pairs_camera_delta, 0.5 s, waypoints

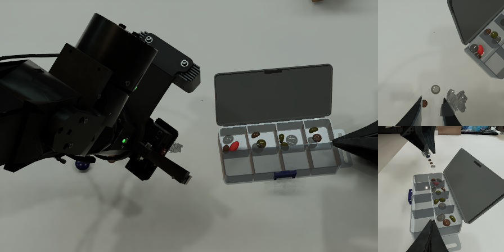R 177 19 752, -97 4 23, 8 -87 49, 0. L -45 14 734, 30 11 95, 77 55 -31, 23. Camera 695, 0 -49 -87

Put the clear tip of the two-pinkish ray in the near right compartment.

R: position x=+2 y=+9 z=+9 rotation rx=-1.3 ry=+2.7 rz=-2.3 | L: position x=-2 y=+6 z=+4 rotation rx=-0.9 ry=-0.5 rz=+0.5 grip=+1
